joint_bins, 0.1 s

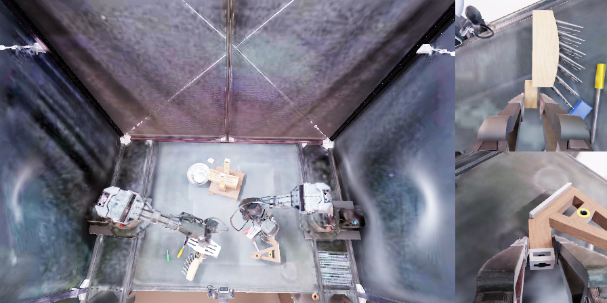R joints -4 23 22 33 93 -158, -103 -210 60, -59 -61 -52, -74 67 7, 22. L joints -12 16 17 -23 57 -70, -174 101 62, -33 4 -94, 36 93 -9, 15. Camera -165 3 1142, 42 -1 -91, 1 -100 1

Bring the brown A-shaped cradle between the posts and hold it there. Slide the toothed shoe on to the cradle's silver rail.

128 120 132 129 121 139 38 131 118 139 127 115 129 0
